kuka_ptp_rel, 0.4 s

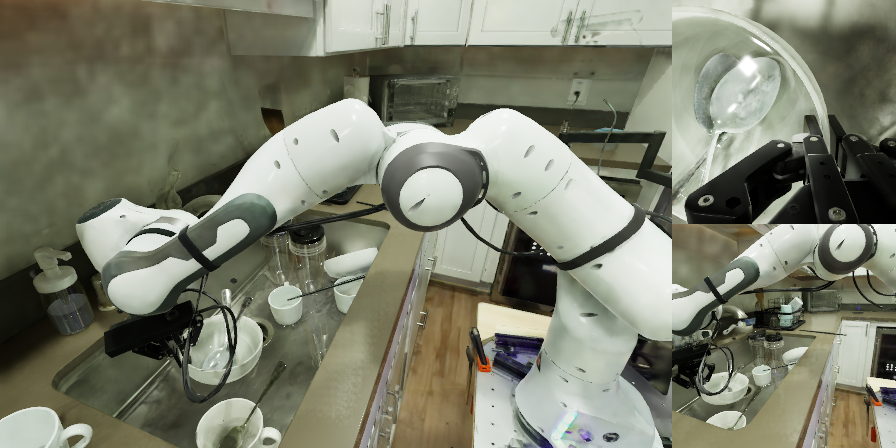R joints 15 52 2 -69 -6 113 66, 693 190 -90, -13 -10 -99, 71 69 -16, 10. Camera 232 539 479, 32 -82 -47, -93 -36 0

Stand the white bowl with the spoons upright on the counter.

PTP_REL {A1 -0.03, A2 -0.02, A3 -0.05, A4 -0.27, A5 0.19, A6 0.49, A7 0.22}
GRIP(0.0)
